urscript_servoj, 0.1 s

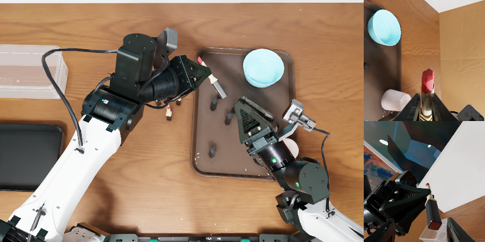R joints 27 65 9 74 -10 58, 281 -80 287, 76 57 30, 54 -32 -78, 45. L joints -25 82 68 -16 35 -57, 350 -7 298, 43 -80 -42, -6 -49 87, 9. Camera 26 42 908, 34 0 -94, 0 -100 0
servoj([0.4722, 1.1425, 0.1630, 1.2976, -0.1820, 1.0086]) # right
rq_move(131) # right
servoj([-0.4354, 1.4378, 1.1916, -0.2818, 0.6144, -0.9922]) # left
rq_move(230) # left

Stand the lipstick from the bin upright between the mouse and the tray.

servoj([0.4863, 1.1539, 0.1596, 1.3154, -0.1540, 0.3468]) # right
rq_move(129) # right
servoj([-0.3875, 1.3447, 1.0667, -0.2641, 0.5763, -0.7358]) # left
rq_move(251) # left
